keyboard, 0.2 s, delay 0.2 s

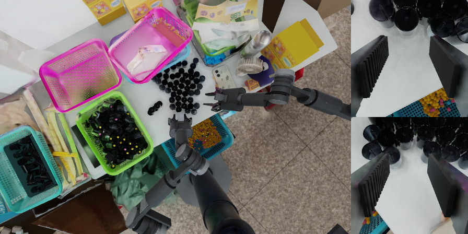R 145 863 114, -53 84 11, 20 0 98, 39. L 17 903 35, -1 93 37, 100 1 1, 42. Camera 975, 0 100 4, 100 0 0

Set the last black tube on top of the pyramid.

L> a1 f7 w1 x7
